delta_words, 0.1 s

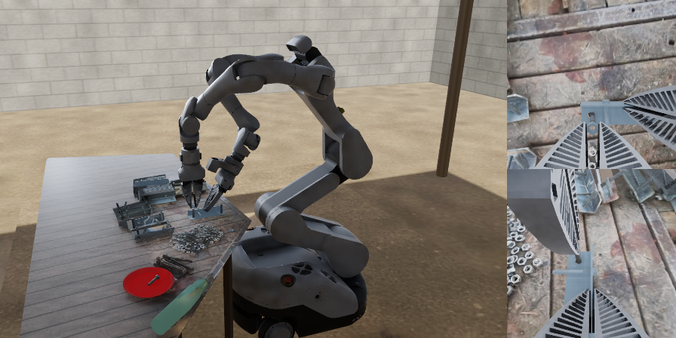R -194 824 1782, -51 84 -20, -36 0 93, 3. L -244 785 1735, 0 100 1, 93 -1 36, 14. Base. Camera 854, 0 34 94, 100 0 0

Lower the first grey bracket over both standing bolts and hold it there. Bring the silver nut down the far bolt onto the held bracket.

R right 0 tipaway 0 close 3 L down 1 away 2 tipaway 0 close 14 B500500500
